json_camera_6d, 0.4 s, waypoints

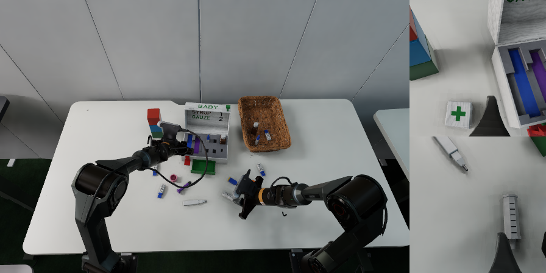R 127 224 939, -52 21 83, 49 -73 48, 36. L -106 29 1002, 22 -13 97, 96 22 -19, 51. Camera 963, 1 -55 -84
{"right": {"position": [0.127, 0.224, 0.939], "rotation": [-0.702, -0.656, -0.276, 0.488, -0.726, 0.484], "gripper": 0.036}, "left": {"position": [-0.106, 0.029, 1.002], "rotation": [0.186, -0.967, -0.175, 0.957, 0.219, -0.191], "gripper": 0.051}}

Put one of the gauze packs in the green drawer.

{"right": {"position": [0.127, 0.224, 0.939], "rotation": [-0.702, -0.656, -0.276, 0.488, -0.726, 0.484], "gripper": 0.036}, "left": {"position": [-0.168, 0.049, 1.025], "rotation": [0.280, -0.960, -0.018, 0.943, 0.279, -0.181], "gripper": 0.053}}
